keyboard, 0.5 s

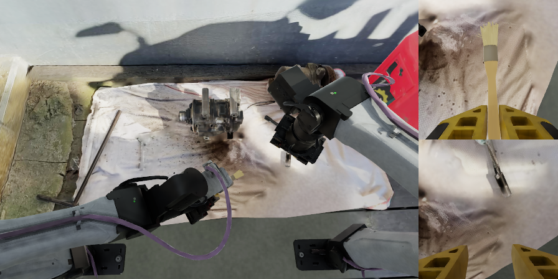R 189 573 226, 4 99 11, 82 3 -58, 35. L 7 628 139, 58 74 34, 51 0 -86, 9. Camera 710, 0 92 40, 100 0 0

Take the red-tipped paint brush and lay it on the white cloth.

R> a46 r6 s17 k11 e12 j11 L> d53 r18 w6 q4 x9
